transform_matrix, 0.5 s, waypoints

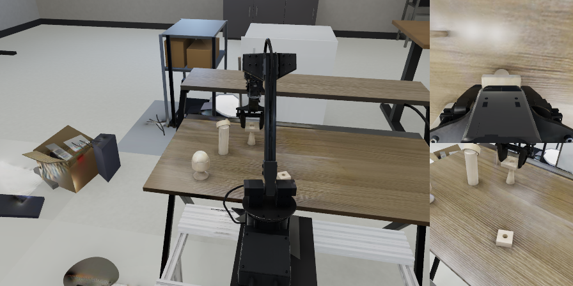R 380 60 69, 3 0 -100, 9 -100 1, 42. Camera -534 18 548, 84 15 -52, 17 -99 0
matrix: 0.995 0.094 0.026 0.380 0.094 -0.996 -0.003 0.060 0.026 0.006 -1.000 0.069; gripper: 0.042

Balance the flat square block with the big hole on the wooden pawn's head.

matrix: 0.995 0.094 0.029 0.379 0.094 -0.996 -0.003 0.060 0.029 0.005 -1.000 0.070; gripper: 0.050
